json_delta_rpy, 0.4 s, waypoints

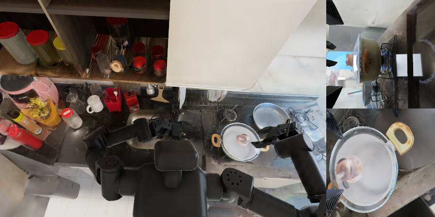R 295 -483 279, 24 30 -92, -78 63 0, 88. L 311 -153 216, -8 -94 -34, 100 -8 -1, 103. Camera -107 37 1271, 49 1 -87, 5 -100 2

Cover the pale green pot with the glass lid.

{"right": {"position": {"x": -8.3, "y": -17.8, "z": 6.6}, "rotation": {"roll": -0.1, "pitch": 0.4, "yaw": -0.3}}, "left": {"position": {"x": 0.1, "y": 0.0, "z": 0.0}}}
